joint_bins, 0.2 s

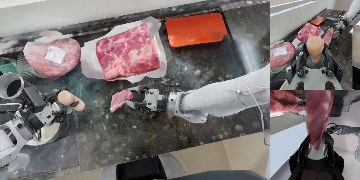R joints -155 68 106 -108 -175 -5 59, 390 -9 134, 38 91 -16, -92 39 0, 40. L joints 89 -32 -82 -112 37 -38 -7, 406 175 208, 48 -86 -20, -87 -49 0, 45. Camera 212 1 845, 26 -6 -96, -21 -98 0

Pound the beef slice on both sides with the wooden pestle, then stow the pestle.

131 131 110 126 127 129 145 72 128 128 128 128 128 128 128 0
